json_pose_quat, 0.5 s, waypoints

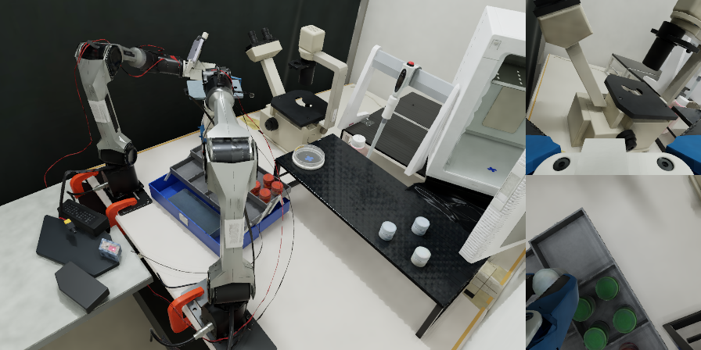R 236 130 160, 19 39 -90, 90 -44 0, 30. L 457 306 218, 86 -48 -16, -38 -83 42, 59. Camera -255 -626 849, 50 54 -67, 77 -63 7
{"right": {"position": [0.236, 0.130, 0.160], "rotation": [0.120, -0.826, -0.517, -0.189], "gripper": 0.030}, "left": {"position": [0.457, 0.306, 0.218], "rotation": [0.294, 0.762, -0.027, 0.577], "gripper": 0.059}}

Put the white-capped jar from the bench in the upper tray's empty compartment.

{"right": {"position": [0.231, 0.188, 0.142], "rotation": [0.120, -0.786, -0.575, -0.194], "gripper": 0.000}, "left": {"rotation": [0.294, 0.762, -0.026, 0.577], "gripper": 0.060}}
